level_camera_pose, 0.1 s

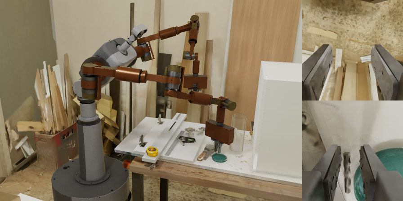R 361 853 1555, 0 100 -1, 66 0 -75, 13. L 296 735 2085, 0 100 0, -100 0 10, 29. Base. Camera 877, 0 34 94, 100 0 0
R590713639500600499566500425013 L574684771500600500400500510029 B500500500

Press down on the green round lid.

R591713639500600500566500425013 L574684771499600500400499510028
